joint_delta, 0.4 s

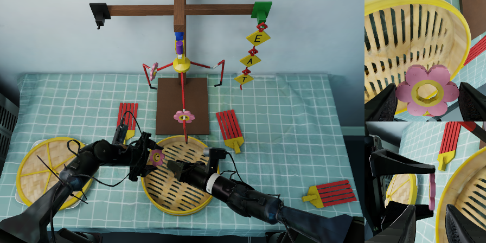R joints 54 79 -31 1 -19 58, 214 21 181, 51 75 -42, 21 -58 -79, 27. L joints -22 79 -45 -46 41 -56, 245 82 150, 20 -57 -80, 84 -32 43, 56. Camera 0 -10 949, 41 1 -91, 0 -100 -1

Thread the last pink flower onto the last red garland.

R500500500500500500499 L501497495492501510489
